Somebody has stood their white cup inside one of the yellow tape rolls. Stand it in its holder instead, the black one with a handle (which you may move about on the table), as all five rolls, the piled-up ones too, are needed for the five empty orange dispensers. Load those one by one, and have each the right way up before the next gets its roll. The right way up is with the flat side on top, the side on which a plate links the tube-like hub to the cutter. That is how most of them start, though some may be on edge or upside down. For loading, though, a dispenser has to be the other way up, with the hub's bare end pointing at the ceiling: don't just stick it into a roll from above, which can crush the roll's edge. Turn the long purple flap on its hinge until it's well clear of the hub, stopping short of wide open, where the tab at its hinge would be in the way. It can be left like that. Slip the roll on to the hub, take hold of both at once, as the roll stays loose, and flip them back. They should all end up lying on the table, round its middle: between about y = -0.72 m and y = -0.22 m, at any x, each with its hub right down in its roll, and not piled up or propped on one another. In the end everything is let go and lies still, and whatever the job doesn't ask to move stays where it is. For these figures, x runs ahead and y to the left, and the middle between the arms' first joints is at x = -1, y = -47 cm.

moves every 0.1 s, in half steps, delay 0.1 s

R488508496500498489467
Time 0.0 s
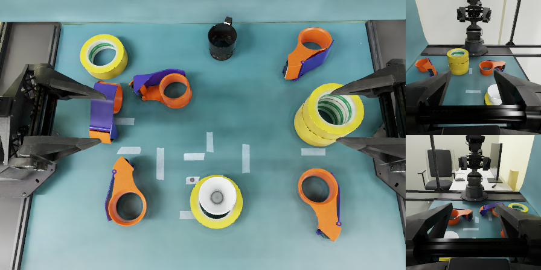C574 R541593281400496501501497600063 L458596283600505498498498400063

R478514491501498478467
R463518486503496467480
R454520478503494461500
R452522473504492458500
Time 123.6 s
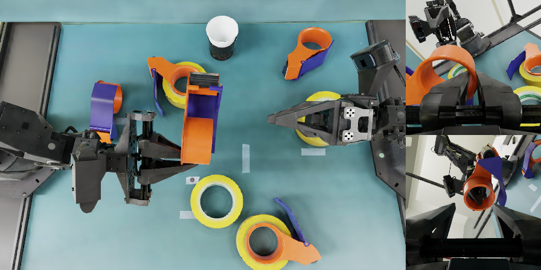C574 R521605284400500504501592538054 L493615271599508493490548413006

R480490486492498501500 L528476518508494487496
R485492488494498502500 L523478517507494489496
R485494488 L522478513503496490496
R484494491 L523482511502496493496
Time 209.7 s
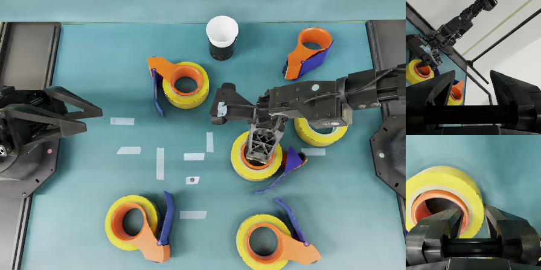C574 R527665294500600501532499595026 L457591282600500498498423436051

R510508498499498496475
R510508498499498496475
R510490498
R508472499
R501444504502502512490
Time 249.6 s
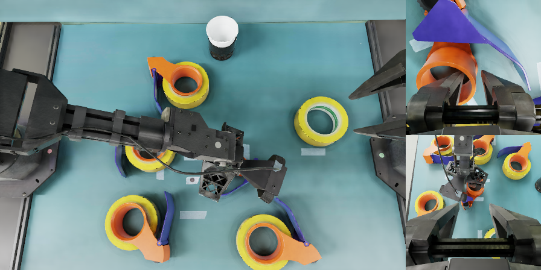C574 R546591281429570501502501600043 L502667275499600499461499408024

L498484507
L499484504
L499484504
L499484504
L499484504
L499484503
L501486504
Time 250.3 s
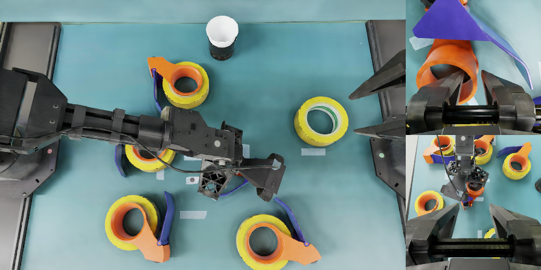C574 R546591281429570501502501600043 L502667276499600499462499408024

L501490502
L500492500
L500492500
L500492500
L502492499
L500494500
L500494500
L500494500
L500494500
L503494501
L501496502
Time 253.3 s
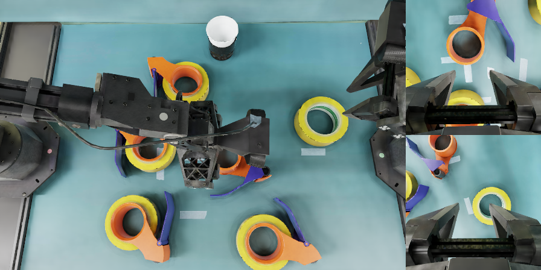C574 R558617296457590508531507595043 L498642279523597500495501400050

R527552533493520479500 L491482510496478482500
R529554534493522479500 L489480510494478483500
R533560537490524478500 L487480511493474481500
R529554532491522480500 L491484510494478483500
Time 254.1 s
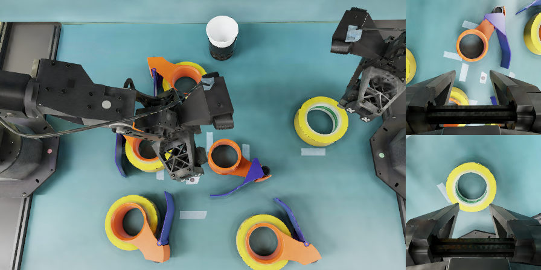C574 R567637307485599505553504585043 L494633282544590501524489404050

R531562531493522481500 L488486509489476481500
R525552527495518485500 L490490508490480484500
R521550522496514489500 L490490508489480481500
R518554515497512491500 L486488509486476478500
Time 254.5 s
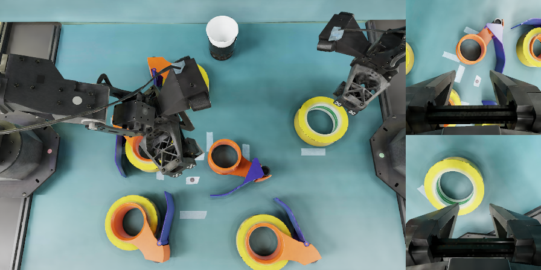C574 R571647312496600501561501579043 L491628283554584502535479409050

R512546510498510494500 L484482510480472475500
R508534505499506498500 L484482510480472473500
R505518502 L484482510478474474500
R505506502 L484484508478476474500
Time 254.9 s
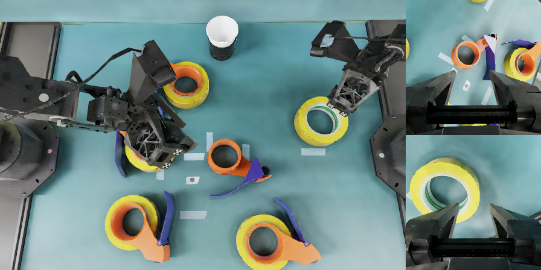C574 R573654313500600500563500577043 L488623285567574502546461420050

R505500502 L485486505476478475500
R505500502 L487484505476478475500
R505500502 L487486505474480475500
R505500502 L484486504474480475500
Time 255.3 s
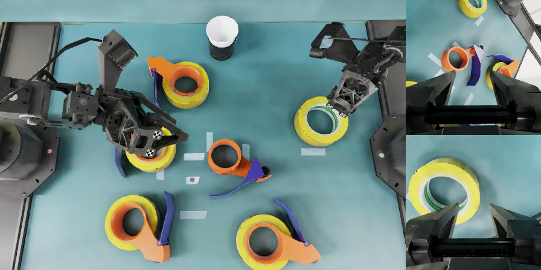C574 R573655313500600500563500577043 L484617286579561502548440436050

R505498502 L486486503472482474500
R503498503 L485486501472484474500
R503498503 L486486503470486475500
R505498502 L485486501470486475500
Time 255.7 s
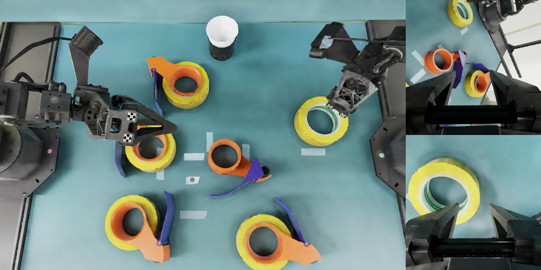C574 R573655313500600500563500577043 L480610286590544502541419457050

R503498503 L487484500468488476500
R503498503 L487486498466490476500
R503498501 L487484498466492476500
R503498503 L487484498470496477500
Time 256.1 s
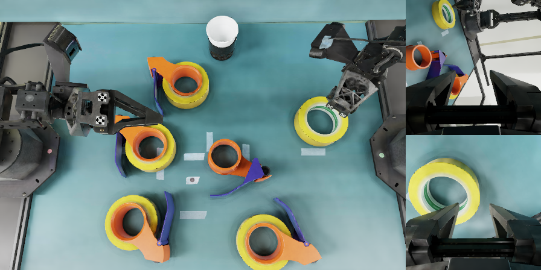C574 R573655313500600500563500577043 L477604286595530502530407479050

R505498502 L486484497473498478500
R503498503 L487486494474500480500
R505498502 L494498496483500487500
R503498503 L497504497484502491500
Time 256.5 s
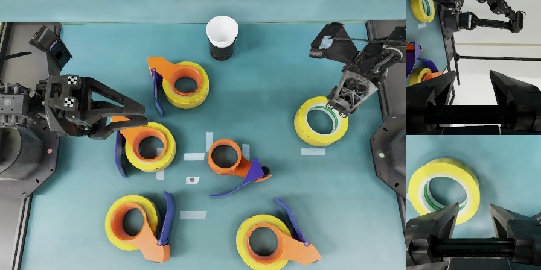C574 R573655313500600500563500577043 L473598286599514500514401498050

R503498503 L497504497482502492500
R505498502 L499504496485502493500
R503498503 L501506496487500494500
R503498501 L505512496493500498500
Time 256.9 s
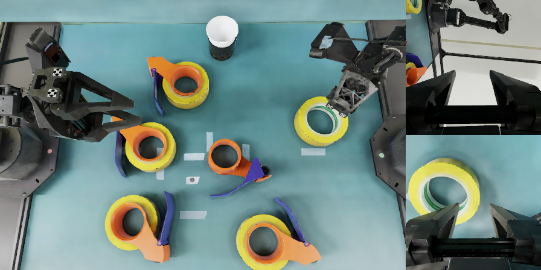C574 R573655313500600500563500577043 L471594286600504499504401511050

R503498503 L504512494493502498500
R503498503 L502508493490504497500
R503498503 L502508493489504498500
R503498503 L504512494494504500500
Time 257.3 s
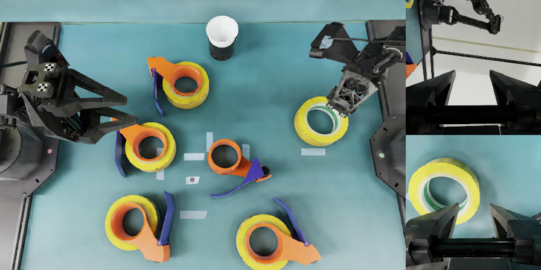C574 R573655313500600500563500577043 L469592285600499498499402518050

R503498503 L508518497
R503498503 L510520498
R503498503 L512520498
R503498503 L512520498
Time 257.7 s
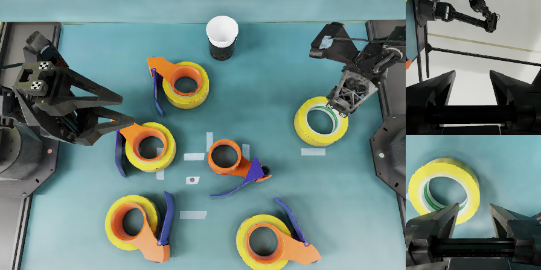C574 R573655313500600500563500577043 L469591285600498497498402519050

R503498503 L512520498
R503498503 L512520498
R503498503 L512520498
R505498502 L509516497
R503498503 L508514497
R503498503 L508514497
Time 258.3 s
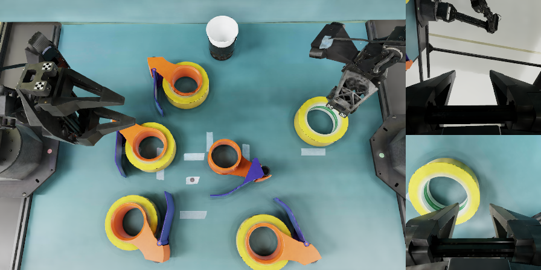C574 R573655313500600500563500577043 L469592285600498498499402520050

R503498501 L508516497
R505498502 L508514497
R505498502 L508516499
R503498503 L508516497
R505498502 L508516499
R503498503 L508516499
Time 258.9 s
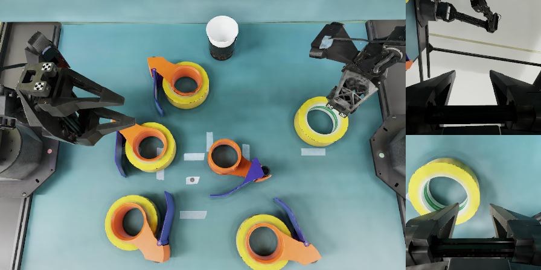C574 R573655313500600500563500577043 L469592285600498497499402519050

R503498503 L508516499
R503498503 L508514499
R504516501 L508514499
R504536501501506502500 L508514499
R504544499501506502500 L508516499
R504544501502506499500 L508514499
R504534501 L508516499
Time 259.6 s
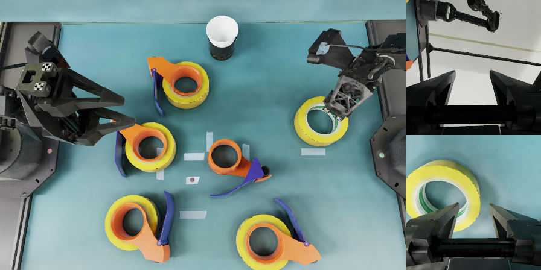C574 R573661313499600500564500577043 L469592285600498497499402519050

R504526499 L508514499
R502514499501502502460 L508514499
R502506499500502500460 L508514499
R502502499500502500471 L508514499
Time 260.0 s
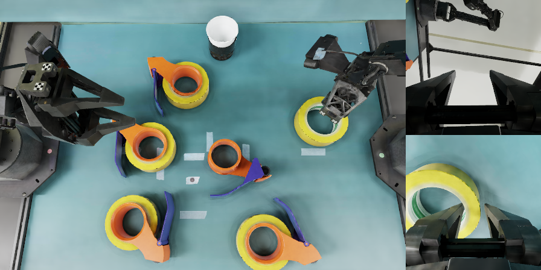C574 R573665313499600501565500576024 L469592285600498497499402519050

R504500499500502500481 L508514499
R504500499500502500481 L506510498
R502500499500502500481 L504506499
R502482499
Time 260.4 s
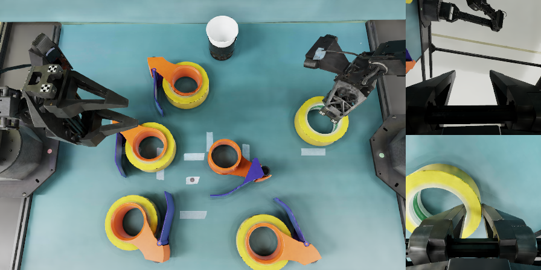C574 R573665313499600501565500576020 L470594285600500497501402519050

R500464500
R467442503499502504490
R431426508500504511490
R414430503498504511490
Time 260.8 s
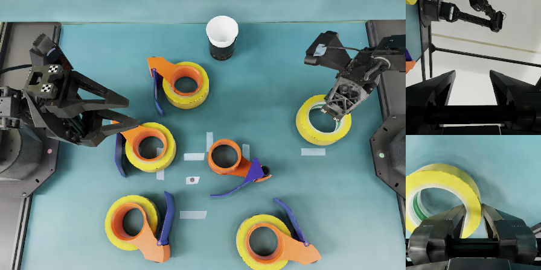C574 R571660313500600499565501576020 L470594285600500497501402519050

R413440500496502512490
R418448498495502510490
R417454494495502508490
R416458490495502508490
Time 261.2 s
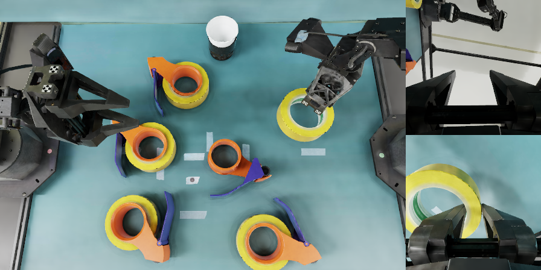C574 R556651312495600495566506575020 L470594285600500497501402519050

R414458486495502508490
R414460484492502507490
R413464478491500505490
R413464476491500505490
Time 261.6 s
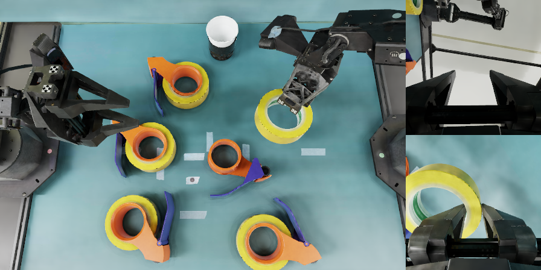C574 R544647310494599491565511575020 L470594285600500497501402519050

R415468471491500505490
R416470469491500505490
R416472467491500503490
R421480465491500503490
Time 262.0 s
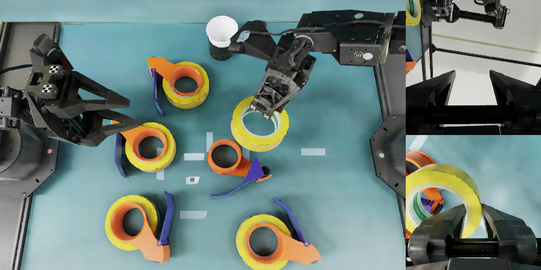C574 R528645304495599484565516575020 L470594285600500497501402519050

R430486466491500503490
R440486469492498503490
R456484478495500504490
R466488483496500506490
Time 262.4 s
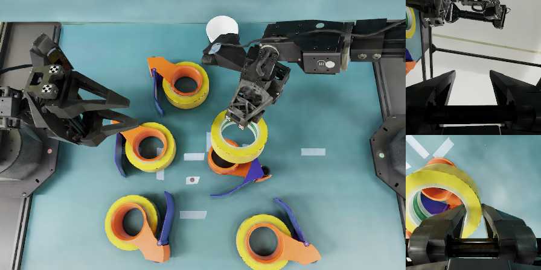C574 R520647299497598479564518575020 L470594285600500497501402519050

R472492487498502505490
R473494489
R473490491498502507490
R476486492498500507490
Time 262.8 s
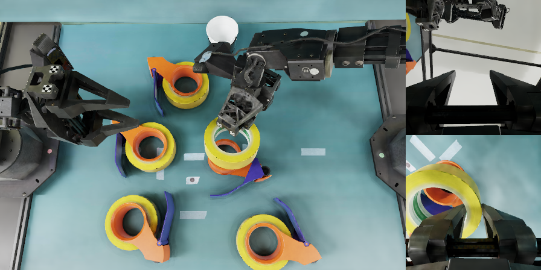C574 R516649296498597477564519574020 L470594285600500497501402519050

R482482496498500507490
R486484497500500506490
R489486500501502508490
R489490500501500508490
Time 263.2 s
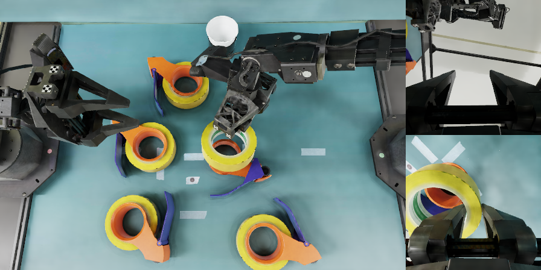C574 R515651295498597476564520574020 L470594285600500497501402519050

R491490499500500506490
R495488498
R497482497
R495480498
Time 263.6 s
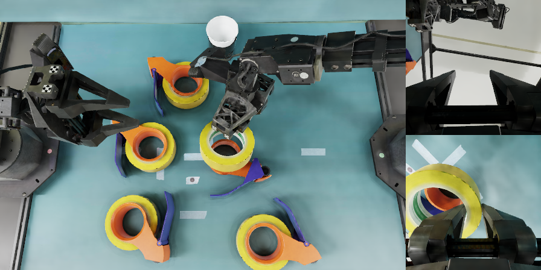C574 R514652296497597476564520574020 L470594285600500497501402519050

R495480498
R497482497
R497480499
R495480498
R495480498
R495480498
R495480498
R495480498
R496480499
R496480499
R498484501
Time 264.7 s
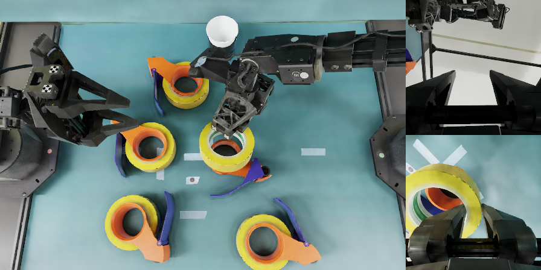C574 R514652295497597476564520574020 L470594285600500497501402519050

R498486501
R498486501
R498486501
R498486501
R498486501
R498486501
R498486501
R498486501
R498488501
R498488501
R501500496502502506490
R501514491503504508490
R501520491502504506490
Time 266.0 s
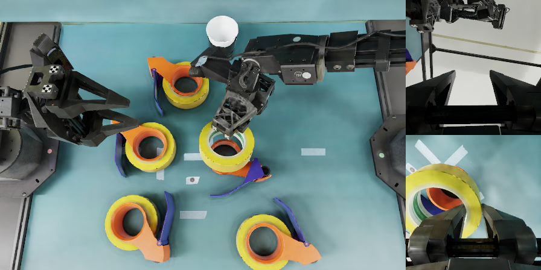C574 R514653295494597477564521574020 L470594285600500497501402519050

R501520496
R501516497
R501516496
R502516493
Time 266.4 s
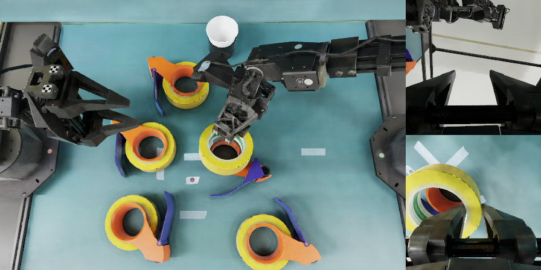C574 R514655294492597477565522573020 L470594285600500497501402519050

R500516489
R500514487503500497490
R502514489507500495490
R503510490515502495490
